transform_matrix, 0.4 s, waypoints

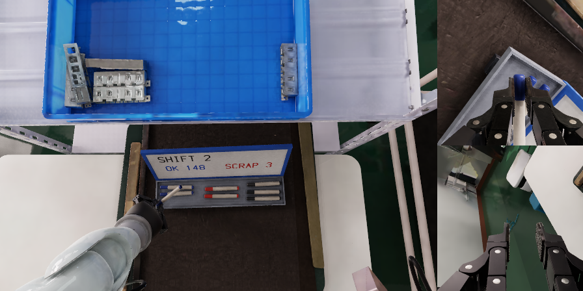R 251 -58 383, -17 94 -29, 46 -18 -87, 23. L 451 229 101, 22 7 -97, 72 66 21, 10. Camera 452 25 871, 22 6 -97, 5 -100 -5
right matrix: 0.872 0.458 -0.174 0.251 0.283 -0.181 0.942 -0.058 0.400 -0.870 -0.288 0.383; gripper: 0.023
left matrix: -0.655 0.723 0.221 0.451 0.749 0.658 0.068 0.229 -0.096 0.211 -0.973 0.101; gripper: 0.010

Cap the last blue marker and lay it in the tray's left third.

right matrix: 0.872 0.458 -0.173 0.251 0.283 -0.182 0.942 -0.059 0.399 -0.870 -0.288 0.383; gripper: 0.024
left matrix: -0.417 0.877 0.239 0.453 0.908 0.392 0.148 0.225 0.036 0.279 -0.960 0.097; gripper: 0.000
